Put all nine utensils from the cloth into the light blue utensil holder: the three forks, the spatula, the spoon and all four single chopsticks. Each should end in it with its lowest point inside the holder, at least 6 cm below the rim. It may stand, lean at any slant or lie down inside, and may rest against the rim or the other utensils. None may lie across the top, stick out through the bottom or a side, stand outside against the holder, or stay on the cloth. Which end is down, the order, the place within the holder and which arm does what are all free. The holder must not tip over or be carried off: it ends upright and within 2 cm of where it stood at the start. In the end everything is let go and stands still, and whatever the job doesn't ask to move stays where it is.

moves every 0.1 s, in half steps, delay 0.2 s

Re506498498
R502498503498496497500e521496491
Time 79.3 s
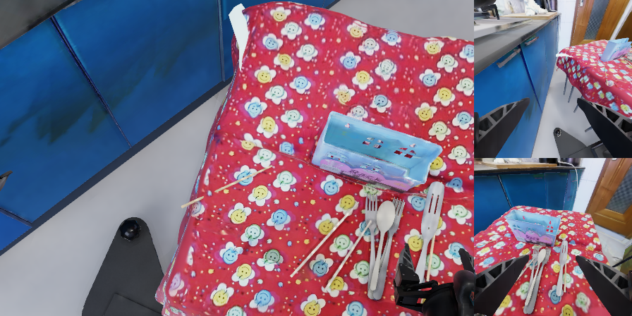C571 R576702281507559581600499492083e524689174 L401699316554556562575501434082e392677202

R505498504496490493500e542490484
R507498507495486492500e560482478
R507500507492484491500e575472472
R505502508491482489500e587462472
R507504507488480489500e597450473
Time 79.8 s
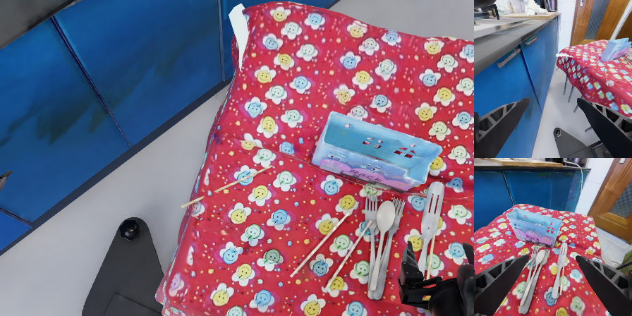C571 R577700282504560580600494500083e533686171 L401699316554556562575501434082e392677202

R506506506483480489500e604440480
R506508506482480488500e607428488
R505512504480480487500e603418497
R506516501478480488500e600412506
R507516500476482489500e589408516
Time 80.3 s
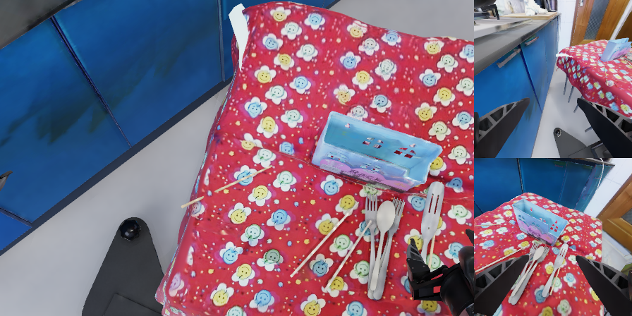C571 R579700285497569572597485518083e558671166 L401699316554556562575501434082e392677202

R511518498476484489500e580408524
R509516496478486488500e567410530
R509516496479490490500e554416532
R509514496482492490500e544428534
R511512495485494491500e531440530
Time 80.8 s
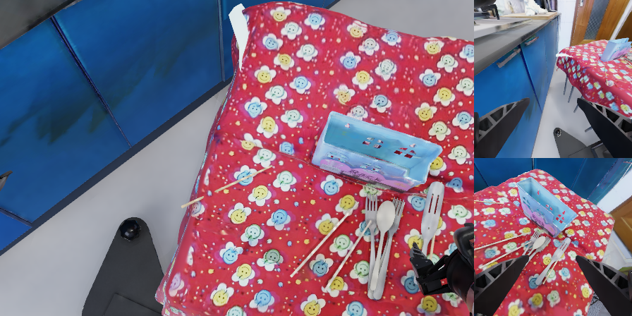C571 R580703285494582557592481536083e579649171 L401699316554556562575501434082e392677202

R507510496487496494500e521456525
R505508497493498497500e512474514
R504502499e503490505
R501502497
hold
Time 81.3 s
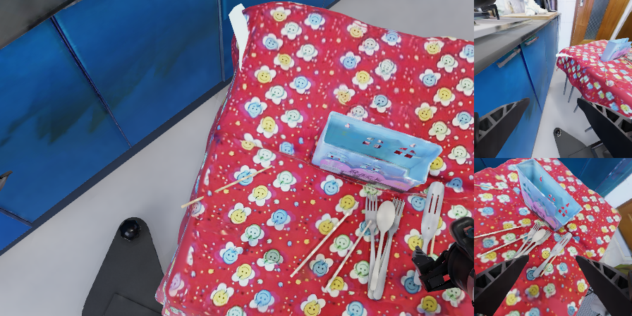C571 R582704285497587548589480541083e586637177 L401699316554556562575501434082e392677202

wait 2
R500502500e501498502
R502504503501504502500e502500503
R504506509502508506500e501506504
R504508514503512508500e500512507
R508510519505516508500e500514507
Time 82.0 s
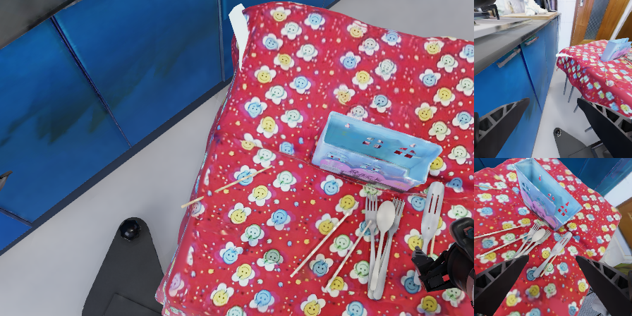C571 R582705285497587549590482539083e586637177 L401699316554556562575501434082e392677202

R507514522506518513500e499516510
R506516524504520514500e502520513
R507518529504522514500e502520518
R505522530504522514500e501520521
R505526530503524515500e502522525
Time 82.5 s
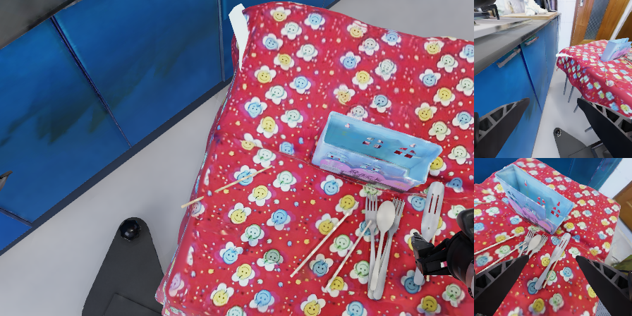C571 R583709290495585552597491524083e586641180 L401699316554556562575501434082e392677202

R504526531500524514500e503520529
R504528531498522511500e505518533
R503528529497522509500e505514537
R503528527494522509500e506510539
R505528523493520507500e506506542
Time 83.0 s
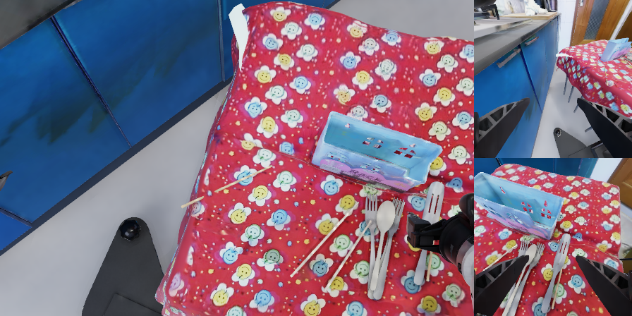C571 R584717297496585553600503502083e587645187 L401699316554556562575501434082e392677202

R506526520491520504500e506502542
R510524515488518500500e507498543
R512518514488514500500e506494542
R515516509487514499500e506490539
R519512504488514496500e506488534
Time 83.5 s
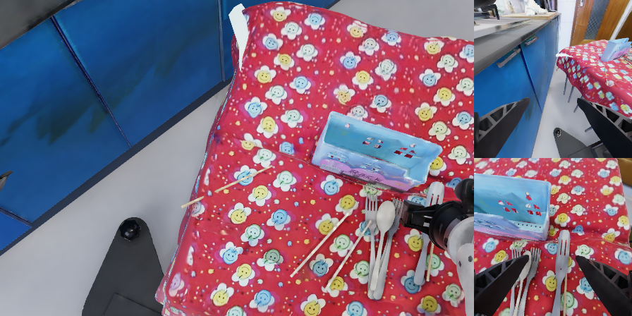C571 R585724301501589545598507484083e588647197 L401699316554556562575501434082e392677202

R520508501490512495500e505488530
R520504501490510495500e505488526
R517502501492508495500e503488522
R514500500495506496500e503490515
R512500500e501494509
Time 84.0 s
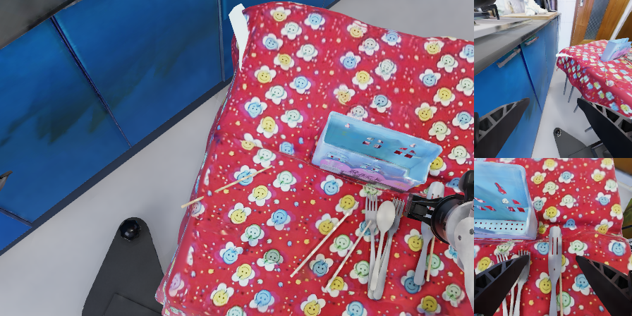C571 R589728301508593535596502473083e589644205 L401699316554556562575501434082e392677202

R506498501e501498504
hold
hold
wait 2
R501502502500500500460
R501508502499500498460
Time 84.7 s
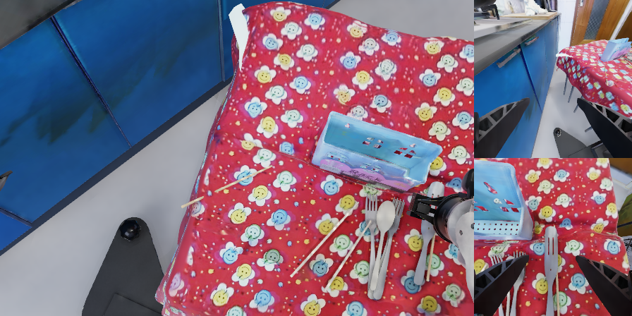C571 R590728301510594533596500471083e590643207 L401699316554556562575501434082e392677202

R501510502499500498475
R501508502500500500494
R501510502
R500512500
R499514498
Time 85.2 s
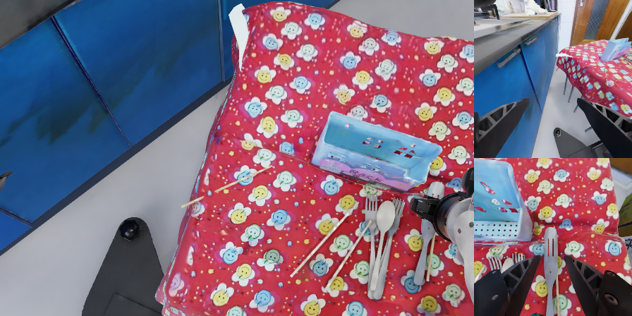C571 R591729302510594533596500471044e589643207 L401699316554556562575501434082e392677202

R499510498e502492506
R498512497e503490508
R502508499
R503510501
R503506501
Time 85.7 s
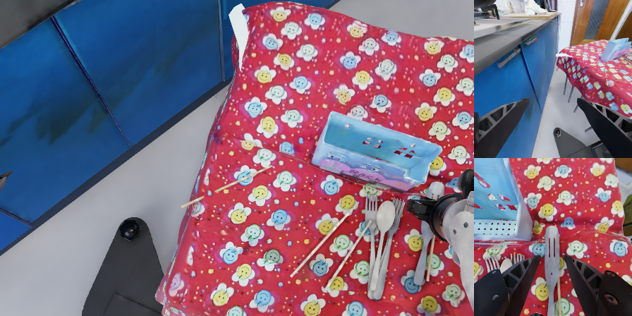C571 R590731302510594533596500471044e590643209 L401699316554556562575501434082e392677202

R500508500
R500510500
R499514498
R499512496
R499512496
